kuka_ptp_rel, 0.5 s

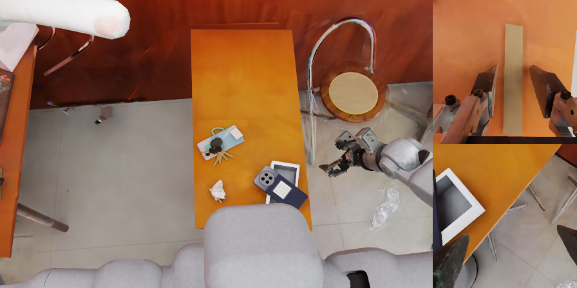R joints -62 -30 6 123 87 -22 -16, 381 -300 141, 34 32 -88, 69 -73 0, 88. L joints -4 -5 67 -46 -76 24 37, 383 814 17, 46 7 -88, 14 -99 0, 34. Camera -11 52 1273, 37 0 -93, -3 -100 -1

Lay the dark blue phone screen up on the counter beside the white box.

R: PTP_REL {A1 -9.57, A2 0.86, A3 14.36, A4 7.23, A5 7.00, A6 -10.35, A7 11.74}
L: PTP_REL {A1 -5.23, A2 4.65, A3 -3.02, A4 -5.50, A5 5.13, A6 5.82, A7 3.50}
L: GRIP(35.3)
